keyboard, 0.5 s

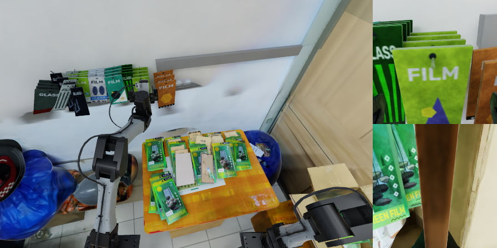R 725 800 150, 70 71 8, 71 -70 9, 8. L -216 626 751, -22 2 97, 97 5 22, 98. Camera 869, 2 77 63, 100 -2 0

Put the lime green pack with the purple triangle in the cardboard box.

R> f8 x6 L> a3 r1 w6
